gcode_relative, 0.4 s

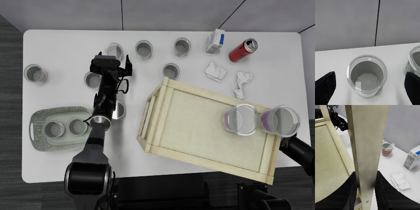R 321 -168 274, 63 65 -42, 72 -69 0, 21. L 555 250 97, 83 -8 -55, -10 -100 0, 90. Camera 307 189 935, 8 -11 -99, -2 -99 11

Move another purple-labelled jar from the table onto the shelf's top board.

T1 G91 G1 X0.0 Y0.0 Z0.0 A0.0 B0.0 C0.0 S16.2
T2 G91 G1 X5.3 Y0.0 Z-5.1 A0.0 B0.0 C0.0 S89.9
